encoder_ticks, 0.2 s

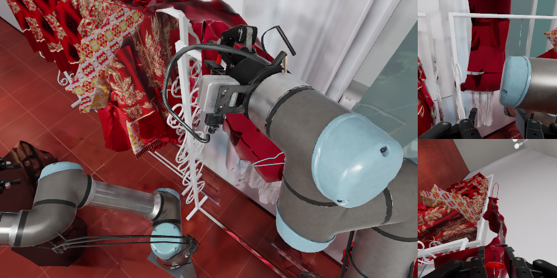R joints 128 -96 35 -101 -75 105, 206 170 2055, 57 77 -30, 44 2 90, 29. L joints 36 -133 -15 -189 77 -5, -91 705 1598, 70 -60 -38, -65 -76 0, 54. Camera -127 -2 2360, 48 26 -83, 48 -88 0
3508,956,2449,897,1193,3246,29,2457,534,1874,-101,2928,1989,54

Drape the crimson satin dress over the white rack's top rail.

3521,959,2444,898,1181,3249,0,2457,534,1874,-101,2928,1989,54
